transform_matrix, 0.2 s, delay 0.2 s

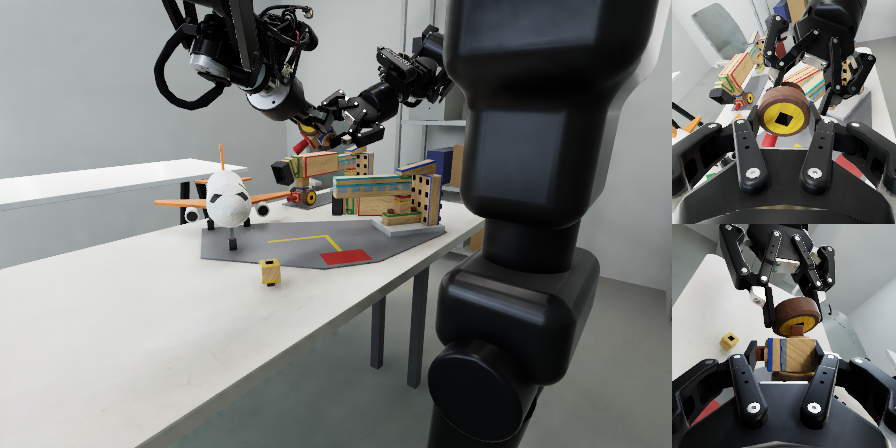R 357 42 252, 30 87 -39, 84 -5 53, 59. L 359 77 271, 33 -87 -35, -93 -24 -29, 52. Camera -131 587 296, 62 -73 -29, -77 -64 0
right matrix: -0.445 0.845 0.296 0.357 0.483 -0.052 0.874 0.042 0.754 0.533 -0.385 0.252; gripper: 0.059
left matrix: -0.166 -0.928 0.334 0.359 -0.422 -0.239 -0.875 0.077 0.891 -0.286 -0.351 0.271; gripper: 0.052

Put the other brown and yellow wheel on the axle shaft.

right matrix: -0.422 0.842 0.337 0.353 0.554 -0.055 0.831 0.043 0.718 0.537 -0.444 0.254; gripper: 0.019
left matrix: -0.135 -0.916 0.378 0.359 -0.492 -0.269 -0.828 0.076 0.860 -0.298 -0.415 0.273; gripper: 0.011
